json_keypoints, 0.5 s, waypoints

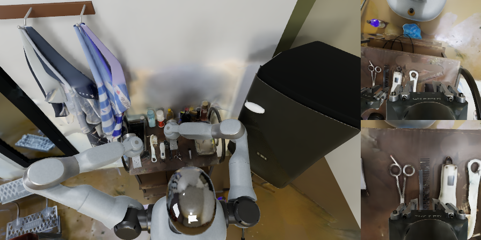R 504 70 16, 13 10 -99, -6 99 9, 32. L 362 215 163, 21 -7 -98, -18 98 -11, 42. Camera -140 37 1277, 57 -3 -82, -6 -100 0
{"right": {"points": [488.5, 58.1, 133.9, 505.8, 44.0, 13.2, 502.6, 95.6, 17.9]}, "left": {"points": [337.2, 223.5, 279.9, 356.7, 245.4, 159.5, 367.5, 185.1, 166.1]}}

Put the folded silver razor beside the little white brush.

{"right": {"points": [506.1, 24.9, 182.5, 517.6, -1.0, 62.5, 520.2, 55.9, 64.0]}, "left": {"points": [337.2, 223.7, 279.9, 356.7, 245.8, 159.5, 367.7, 184.7, 166.2]}}
